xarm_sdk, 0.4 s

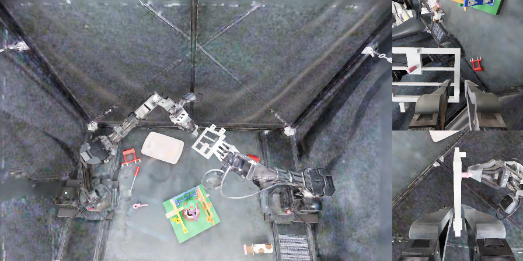R 138 -99 455, 64 34 -69, 32 70 64, 8. L 223 -10 372, -35 -68 -64, 56 39 -73, 21. Camera -197 -1 1249, 44 -2 -90, 2 -100 3
right.set_servo_cartesian([138.4, -98.7, 454.7, 137.4, 19.8, 138.5])
right.set_gripper_position(101)
left.set_servo_cartesian([222.7, -10.5, 372.3, -131.1, 14.1, 140.7])
left.set_gripper_position(279)

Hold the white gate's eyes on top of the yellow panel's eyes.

right.set_servo_cartesian([138.5, -98.9, 454.7, 137.3, 19.8, 138.5])
right.set_gripper_position(0)
left.set_servo_cartesian([226.0, -3.0, 381.1, -131.0, 14.4, 140.9])
left.set_gripper_position(284)
